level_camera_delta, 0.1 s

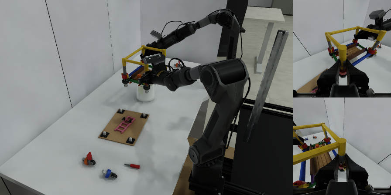R -15 446 1071, -81 35 -46, -50 0 87, 14. L 2 447 863, -46 34 82, 87 0 49, 15. Camera 643, 0 55 84, 100 0 0

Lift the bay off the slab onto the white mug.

R509516515499502499486 L503511514500502501485
